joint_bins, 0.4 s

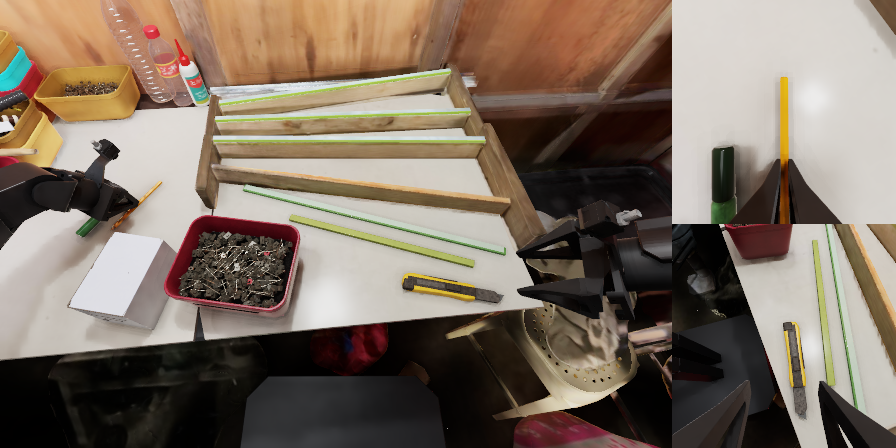R joints -10 77 38 -120 -54 33 25, 368 -228 169, 20 68 -70, 96 -29 -1, 53. L joints 26 -49 -26 56 46 -37 -43, 587 454 18, 43 -24 -87, -45 -89 1, 6. Torso joints 41. Base. Camera 219 25 535, 52 0 -85, 0 -100 0

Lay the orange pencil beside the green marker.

128 128 128 128 128 128 128 137 134 130 126 119 124 125 134 0 128 128 128 128
